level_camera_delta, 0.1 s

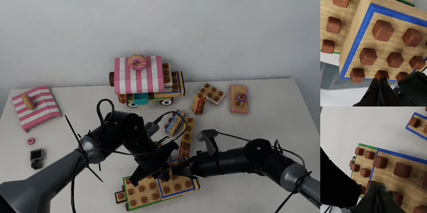R 47 648 209, -80 60 6, 56 71 42, 0. L 13 643 191, 41 89 -21, 75 -19 63, 0. Camera 800, 0 84 54, 100 0 0

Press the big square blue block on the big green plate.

R500498500500500500500 L499500500501499498500
